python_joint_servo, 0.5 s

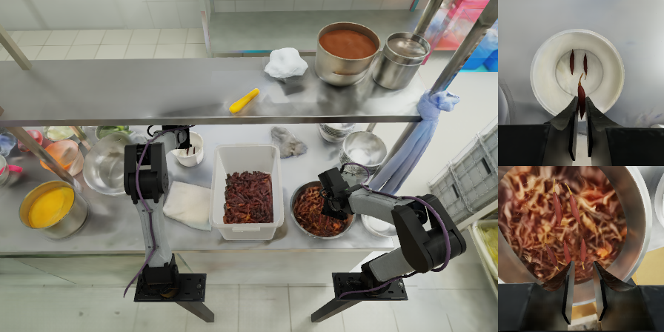R joints 23 86 34 -20 18 41, 245 -227 122, 40 -16 -90, -36 -93 0, 23. L joints 3 130 89 -7 2 2, 549 318 134, 67 -1 -74, 0 -100 1, 9. Camera -171 48 1087, 54 1 -84, 0 -100 -2
right.servo_j([0.406, 1.494, 0.602, -0.348, 0.310, 0.722])
right.gripper.move(0.023)
left.servo_j([0.047, 2.267, 1.549, -0.123, 0.033, 0.029])
left.gripper.move(0.009)

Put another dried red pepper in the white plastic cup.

right.gripper.move(0.024)
left.servo_j([0.052, 2.273, 1.566, -0.111, 0.036, 0.027])
left.gripper.move(0.006)
